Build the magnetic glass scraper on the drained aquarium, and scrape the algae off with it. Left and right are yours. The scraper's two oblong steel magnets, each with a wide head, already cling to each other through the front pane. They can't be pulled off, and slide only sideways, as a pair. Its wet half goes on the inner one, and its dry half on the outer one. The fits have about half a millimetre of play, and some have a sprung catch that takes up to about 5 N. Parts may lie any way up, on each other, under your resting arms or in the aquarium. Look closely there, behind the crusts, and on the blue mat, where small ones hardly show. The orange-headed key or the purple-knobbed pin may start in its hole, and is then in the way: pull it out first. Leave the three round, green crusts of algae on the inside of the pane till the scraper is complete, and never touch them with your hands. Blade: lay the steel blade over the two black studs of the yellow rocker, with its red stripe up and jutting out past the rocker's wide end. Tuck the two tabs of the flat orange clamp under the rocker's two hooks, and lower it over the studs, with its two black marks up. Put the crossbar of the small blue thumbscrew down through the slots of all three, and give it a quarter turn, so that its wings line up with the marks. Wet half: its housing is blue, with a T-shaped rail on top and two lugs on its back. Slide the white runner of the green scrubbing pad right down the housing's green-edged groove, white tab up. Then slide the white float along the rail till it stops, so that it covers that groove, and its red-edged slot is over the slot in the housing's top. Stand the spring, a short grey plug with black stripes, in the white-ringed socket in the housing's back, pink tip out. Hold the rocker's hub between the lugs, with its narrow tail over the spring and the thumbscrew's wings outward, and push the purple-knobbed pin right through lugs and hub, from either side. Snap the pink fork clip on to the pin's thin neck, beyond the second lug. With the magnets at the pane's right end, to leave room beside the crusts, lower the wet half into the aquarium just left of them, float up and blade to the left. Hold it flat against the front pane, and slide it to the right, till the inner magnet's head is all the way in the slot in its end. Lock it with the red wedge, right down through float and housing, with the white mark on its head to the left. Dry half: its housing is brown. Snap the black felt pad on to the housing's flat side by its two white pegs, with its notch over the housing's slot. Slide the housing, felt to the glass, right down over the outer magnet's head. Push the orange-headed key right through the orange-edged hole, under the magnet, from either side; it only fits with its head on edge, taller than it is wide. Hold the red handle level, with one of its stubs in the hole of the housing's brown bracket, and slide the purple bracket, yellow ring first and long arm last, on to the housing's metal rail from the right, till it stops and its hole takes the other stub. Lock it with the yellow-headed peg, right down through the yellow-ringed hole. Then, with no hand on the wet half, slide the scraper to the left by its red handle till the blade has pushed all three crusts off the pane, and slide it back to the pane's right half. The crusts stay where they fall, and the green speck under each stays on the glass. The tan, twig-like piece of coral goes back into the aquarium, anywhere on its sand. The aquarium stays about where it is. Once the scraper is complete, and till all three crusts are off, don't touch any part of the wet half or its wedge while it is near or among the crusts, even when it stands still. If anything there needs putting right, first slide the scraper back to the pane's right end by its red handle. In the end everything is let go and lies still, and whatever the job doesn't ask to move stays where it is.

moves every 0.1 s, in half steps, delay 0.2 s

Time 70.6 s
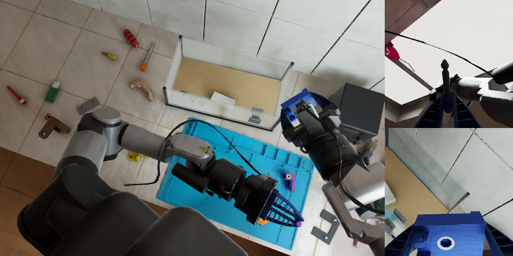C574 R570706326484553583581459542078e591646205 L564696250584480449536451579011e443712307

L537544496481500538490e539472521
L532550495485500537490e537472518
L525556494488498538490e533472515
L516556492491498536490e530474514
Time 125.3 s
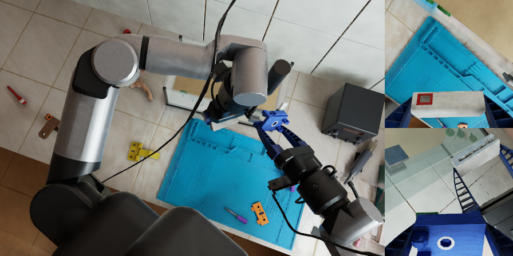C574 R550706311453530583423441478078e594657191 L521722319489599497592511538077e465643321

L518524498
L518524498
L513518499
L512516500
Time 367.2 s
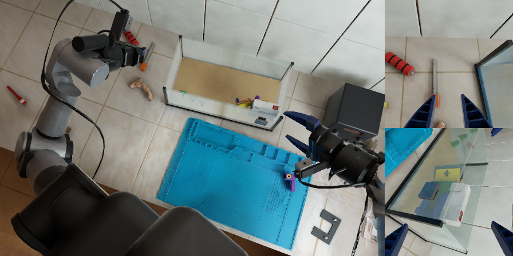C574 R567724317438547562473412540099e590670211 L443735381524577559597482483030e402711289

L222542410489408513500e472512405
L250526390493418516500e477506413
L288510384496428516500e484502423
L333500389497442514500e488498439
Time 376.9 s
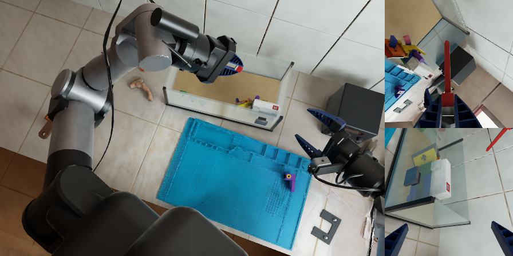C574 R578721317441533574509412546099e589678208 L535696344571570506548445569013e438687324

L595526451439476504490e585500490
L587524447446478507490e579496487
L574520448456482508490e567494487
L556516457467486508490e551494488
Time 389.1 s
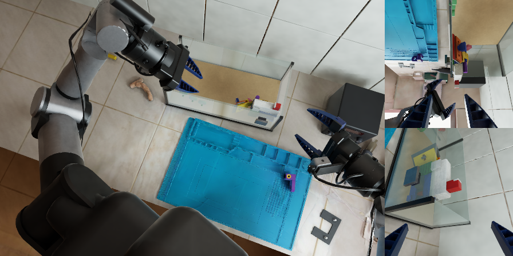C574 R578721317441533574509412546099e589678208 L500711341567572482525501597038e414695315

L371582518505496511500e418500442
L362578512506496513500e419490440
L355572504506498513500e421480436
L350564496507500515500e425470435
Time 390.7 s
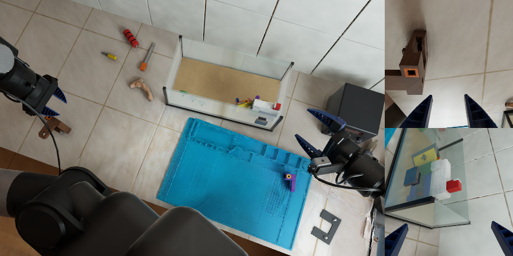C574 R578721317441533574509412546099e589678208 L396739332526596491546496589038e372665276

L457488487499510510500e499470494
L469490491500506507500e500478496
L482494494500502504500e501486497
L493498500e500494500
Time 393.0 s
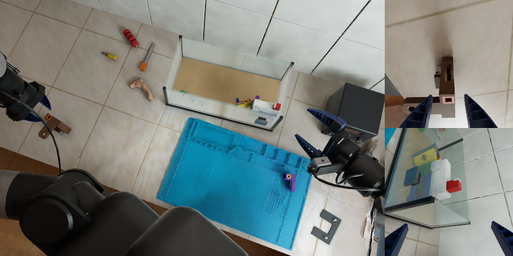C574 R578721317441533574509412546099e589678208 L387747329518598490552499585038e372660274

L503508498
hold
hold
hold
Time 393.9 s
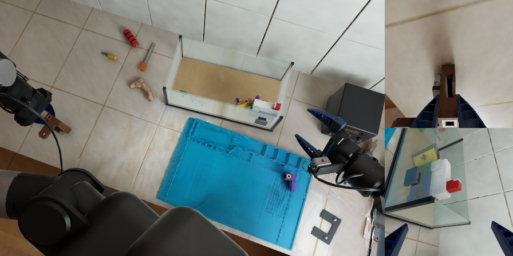C574 R578721317441533574509412546099e589678208 L388751328517598490552500585020e372662274

L500500500500500500481
L500460500
L500420500
L499396505
L497392502
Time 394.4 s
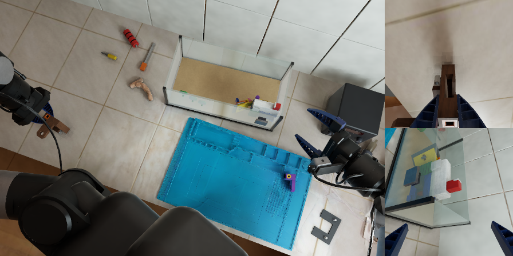C574 R578721317441533574509412546099e589678208 L388743328517598489552500585020e372660273

L499388503
L499386503
L499386505e510442501
L500386504e514434503
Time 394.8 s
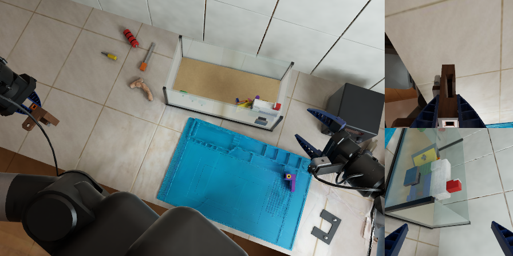C574 R578721317441533574509412546099e589678208 L388720327517598489552501585020e372652272

L497432499
L497480502
hold
hold
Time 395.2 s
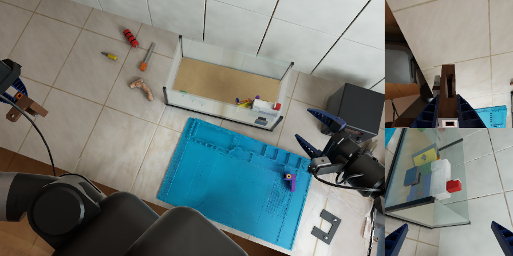C574 R578721317441533574509412546099e589678208 L387706328517598490552500585020e373645272

hold
L503500501e500500500
L504506500499496498490e498504501
L509514499498492497490e498510501
L514520501498488497490e497518502
L519526500495486496490e495524503
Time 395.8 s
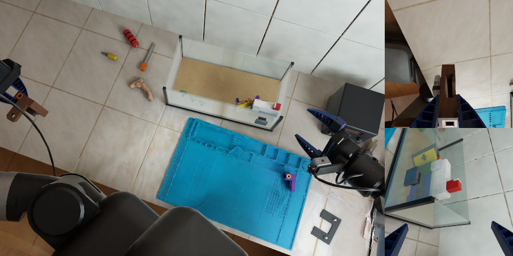C574 R578721317441533574509412546099e589678208 L388707328518598489550500587020e373646272

L523532500494484494490e496528505
L529538501494480494490e496532505
L536542501493478493490e495536508
L543546502490478492490e497540511
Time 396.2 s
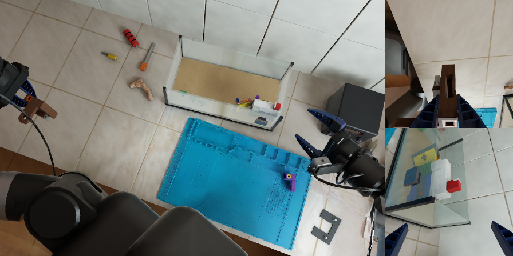C574 R578721317441533574509412546099e589678208 L393714328523597488538503593020e372651274

L550550502488478491490e499544514
L559550501488476491490e500548516
L568550500486476492490e503552517
L577550500485476491490e506552522
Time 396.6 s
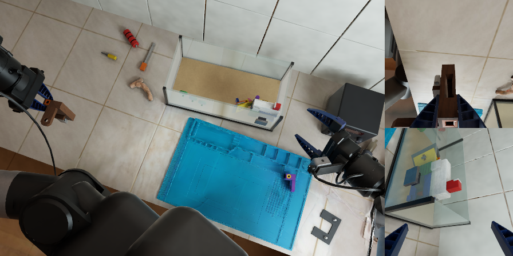C574 R578721317441533574509412546099e589678208 L403724328531594485520509598020e372660276

L586548499485478491490e510554524
L593546495481478493490e515554528
L602540494481480493490e518554533
L605536492481482493490e522552536
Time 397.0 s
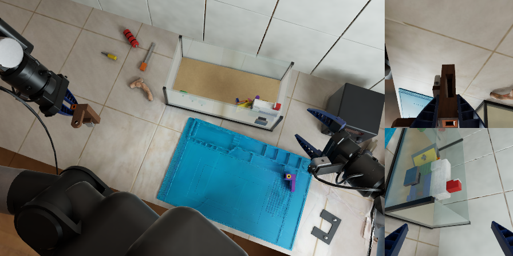C574 R578721317441533574509412546099e589678208 L420734328539590479502522598020e374670281

L610530489480482494490e527550537
L614524484479484496490e532548541
L617518480479488496490e535544542
L618512475482488497490e538540543
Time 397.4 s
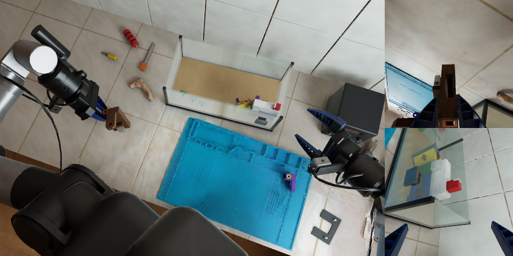C574 R578721317441533574509412546099e589678208 L442740325545585472488537592020e380680289

L616508471481490500490e542538542
L613502466482492502490e546534545
L609496464483492503490e548526543
L603492458485494502490e548522543
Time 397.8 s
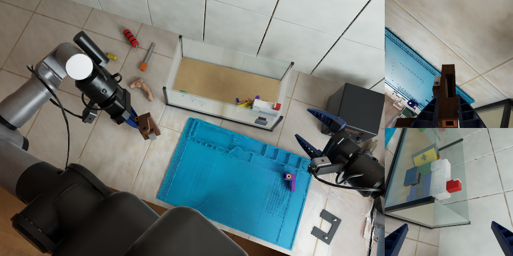C574 R578721317441533574509412546099e589678208 L466743320547581464478550584020e388688298

L595490456486496504490e549518542
L587488454487496506490e551512541
L580486454490498506490e550508540
L572484453491498508490e551504537
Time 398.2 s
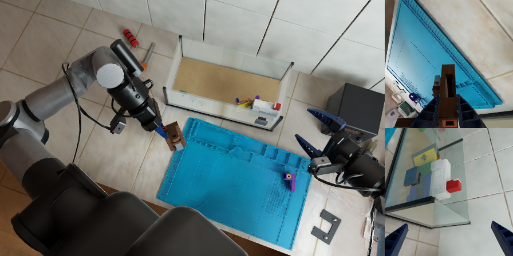C574 R578721317441533574509412546099e589678208 L485741311546578458471558576020e397691306

L565484453491498508490e549502534
L556486454493498507490e545498531
L547488457495498508490e542496526
L540488462496500509490e539494525
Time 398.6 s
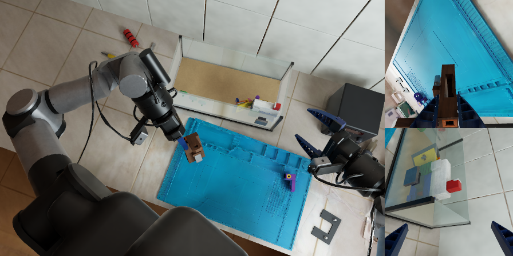C574 R578721317441533574509412546099e589678208 L498738302542578454464561571020e407692313

L535490465497500507490e537494522
L529492471499498505490e529494517
L521494473499498505490e524494513
L518494480e521494511
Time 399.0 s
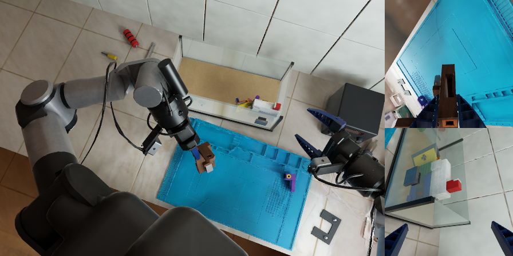C574 R578721317441533574509412546099e589678208 L505736295538579452459561568020e414690317

L514496484499500503490e517496508
L508496490e510498505
L504498495e505500501
hold
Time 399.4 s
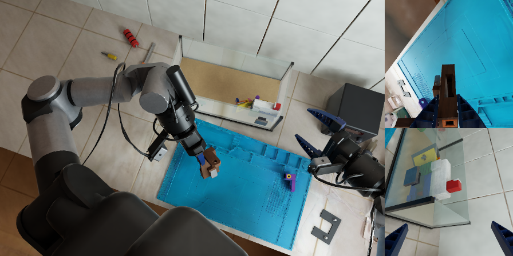C574 R578721317441533574509412546099e589678208 L507736292537580452457560567020e417689319

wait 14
R500502500e500502500
R496506498502498496500e499502498
R489510497504494488500e501502497
R481516493507490481500e501502495
R478518490510486478500e501500495
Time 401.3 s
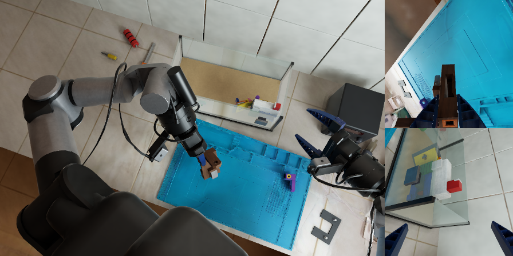C574 R577723317441534573504411545099e589678207 L507736291537580452457560567020e417690319

R476526487511482472500e501502495
R472528484513480468500e500502493
R469528484516476465500e503502489
R465532481518472461500e503502489
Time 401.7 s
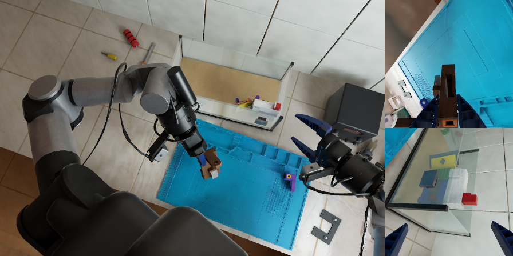C574 R572727315440540569480408535099e589679206 L507736291537580452457560567020e417690319

R462530481522470459500e502502487
R458532477522468456500e504502484
R457530475526466454500e504500484
R456528473530462453500e502500485
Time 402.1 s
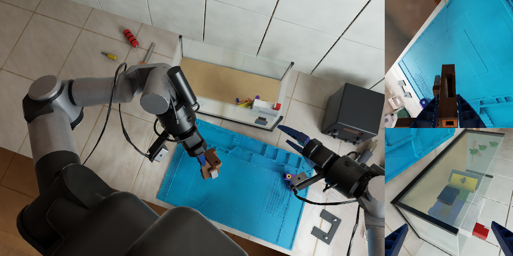C574 R565733311440549563446417513099e589679204 L507736291537580452457560567020e417690319

R456528473530458453500e502502485
R453526473532458452500e502502487
R452520475535456453500e502502485
R452520471536454452500e502502485
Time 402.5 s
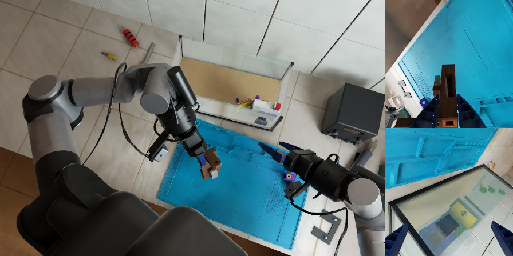C574 R556739306441557558421444474099e590679201 L507736291537580452457560567020e417690319

R451514474537454454500e501500483
R450512472538454455500e502500485
R448508473539452457500e502500485
R450506472539452457500e502500485
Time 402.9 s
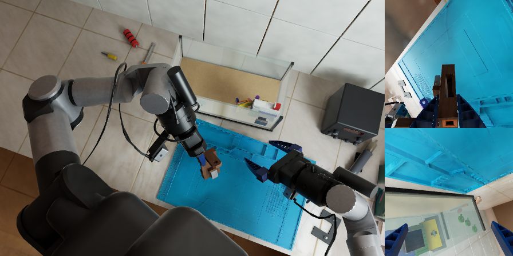C574 R546742301443562555424487436099e590679198 L507736291537580452457560567020e417690319

R449500475542454461500e502500485
R449496475539456464500e501500483
R451494474537458465500e501500486
R453490477538460467500e501500486
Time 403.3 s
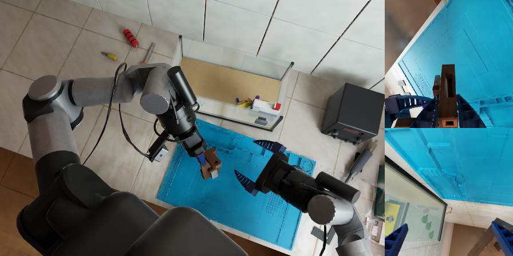C574 R537742296444563554454530417099e591679195 L507736291537580452457560567020e417690319

R453488477538462470500e501500486
R456488478535464474500e502500487
R459486478533468477500e500500488
R462488481530472480500e501500490
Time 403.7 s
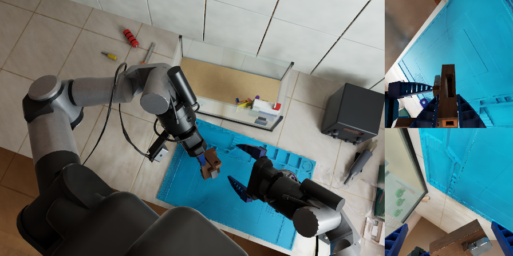C574 R527739292443560555489561422099e591679192 L507736291537580452457560567020e417690319

R466488483525476483500e500500493
R473488486521480485500e500500493
R478490487519484489500e500500493
R485492491512490493500e501500495
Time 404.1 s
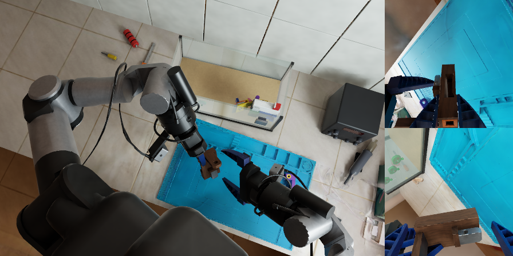C574 R521737289441558556512575436099e591679191 L507736291537580452457560567020e417690319

R491498494505494497500e501500497
R495498496e500500500
hold
hold
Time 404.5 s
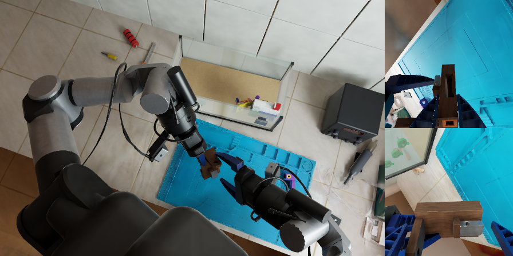C574 R519736288440556557518579441099e591679190 L507736291537580452457560567020e417690319

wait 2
R498504504
R494506506
R492506510501500497500
R494502509
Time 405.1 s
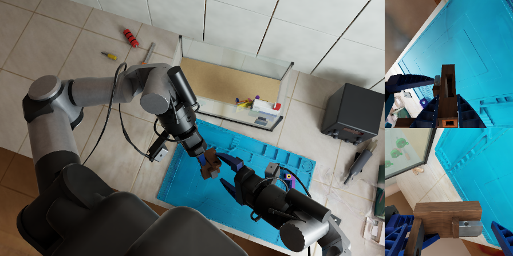C574 R518736288440556556518579441099e591679190 L507736291537580452457560567020e417690319

R493502507
R491504508
R492504510
R495502508
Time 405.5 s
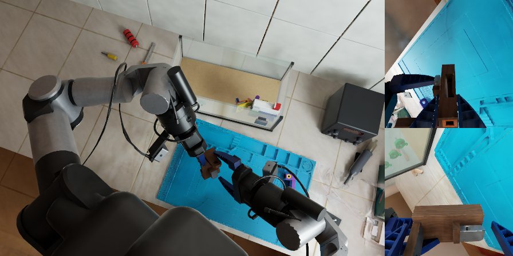C574 R517737289440557557519578441099e591679192 L507736291537580452457560567020e417690319

R494504506
R493506507
R491506508
R494504509
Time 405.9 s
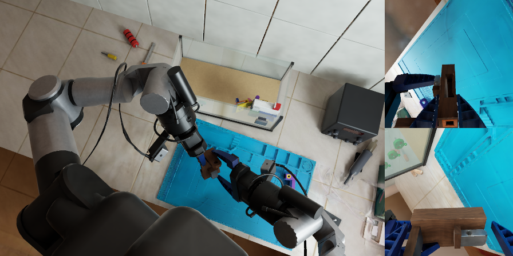C574 R516738290440557557519578441099e590680194 L507736291537580452457560567020e417690319

R494504509
R494504509
R493506507
R494504506
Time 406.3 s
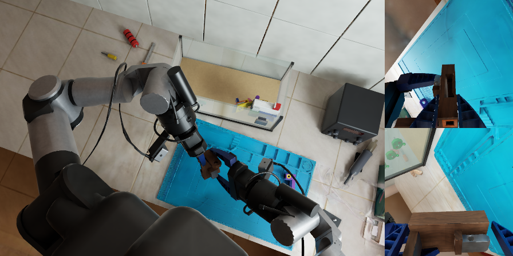C574 R515739291440557557519578441099e590681195 L507736291537580452457560567020e417690319

R495502503
R498500504
hold
hold
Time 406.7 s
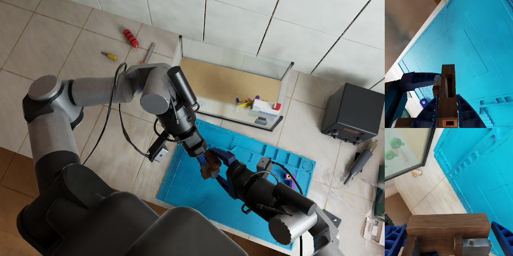C574 R514740292440557557519578441099e590682196 L507736291537580452457560567020e417690319

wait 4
R500498500500500500460
R500500500500500500460
R500500500500500500460
R500500500500500500460
